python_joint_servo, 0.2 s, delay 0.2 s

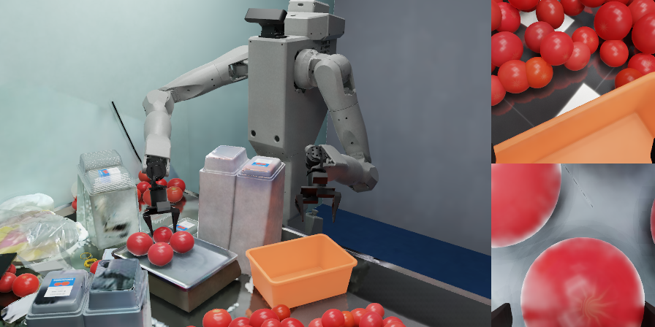R joints -68 -29 92 73 -59 -47 16, 686 -13 127, 21 36 -91, 85 -53 -1, 73. L joints -9 19 15 -122 60 54 -59, 501 478 262, 62 46 -64, 60 -80 0, 89. Torso joints -179. Base. Head 0 54. Camera 1649 1141 913, -73 -60 -34, -63 77 0
right.servo_j([-1.181, -0.514, 1.609, 1.277, -1.038, -0.812, 0.283])
right.gripper.move(0.073)
left.servo_j([-0.150, 0.331, 0.266, -2.126, 1.055, 0.948, -1.038])
left.gripper.move(0.089)
torso.move(-0.179)
base.move(0.000, 0.000, 0.000)
head.move(0.000, 0.946)

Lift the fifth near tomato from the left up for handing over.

right.servo_j([-1.232, -0.593, 1.571, 1.415, -1.130, -0.907, 0.206])
right.gripper.move(0.090)
